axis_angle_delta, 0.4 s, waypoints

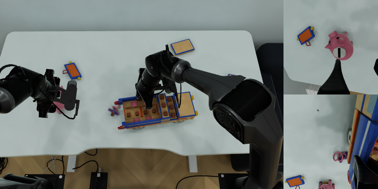R 308 6 125, -4 26 -96, -99 -15 0, 6. L 280 286 188, 25 6 -97, -97 8 -24, 58. Camera -3 6 854, 40 -1 -92, 0 -100 1

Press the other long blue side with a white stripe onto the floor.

right position: -0.1 -0.3 -0.7; rotation: 0.48 -0.87 0.12 0.2; gripper: 0.0
left position: 0.0 0.0 0.0; rotation: 0.87 0.47 -0.17 0.1; gripper: 5.9
